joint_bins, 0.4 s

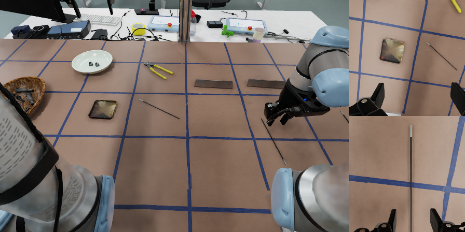R joints 76 -101 142 -133 -91 159, 340 -315 69, 0 0 -100, -13 99 0, 49. L joints -84 -88 -88 -95 88 -5, 481 277 362, -1 -4 -100, 19 -98 4, 88. Camera -90 41 591, 65 1 -76, 2 -100 1

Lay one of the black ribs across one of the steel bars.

124 132 140 111 128 125 102 128 128 128 128 128 128 255
